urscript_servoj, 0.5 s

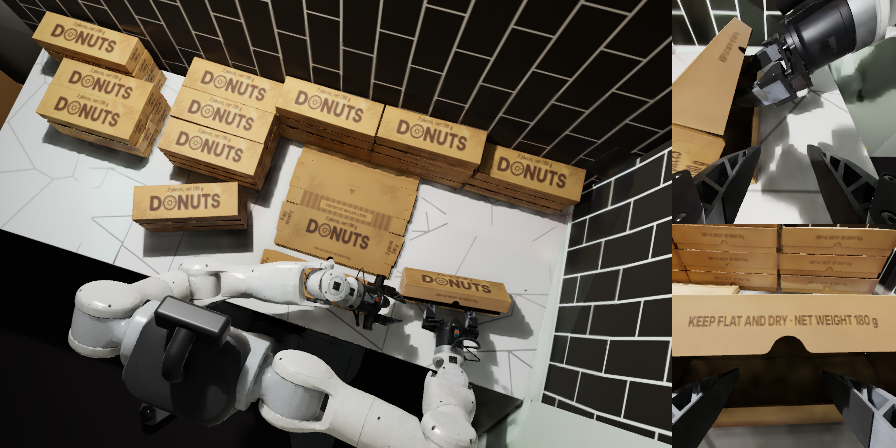R joints -74 10 4 -94 89 -43 9, 307 -504 54, 86 12 -49, 15 -99 1, 79. L joints 62 -101 -17 -75 -12 37 -17, 240 -376 65, 4 -83 -56, -100 -5 0, 45. Camera 120 -238 1412, 21 7 -97, 33 -94 0
servoj([-1.2862, 0.1732, 0.0696, -1.6455, 1.5566, -0.7437, 0.1630]) # right
rq_move(1) # right
servoj([1.0831, -1.7665, -0.3023, -1.3172, -0.2084, 0.6538, -0.3021]) # left
rq_move(111) # left

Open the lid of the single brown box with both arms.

servoj([-1.2900, 0.1677, 0.0682, -1.6458, 1.5530, -0.7304, 0.1582]) # right
rq_move(0) # right
servoj([0.9422, -1.7718, -0.3959, -1.3295, -0.2539, 0.7365, -0.3990]) # left
